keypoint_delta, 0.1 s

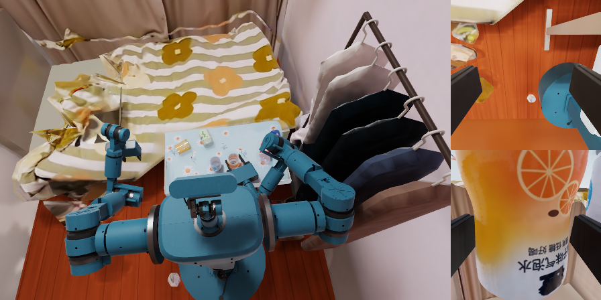R 14 1255 606, -41 15 90, -91 1 -42, 72. L -517 1194 590, 1 100 4, 99 -1 10, 72. Camera 1324, -2 88 47, 100 2 0

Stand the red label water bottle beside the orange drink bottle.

R502496497 L500500500
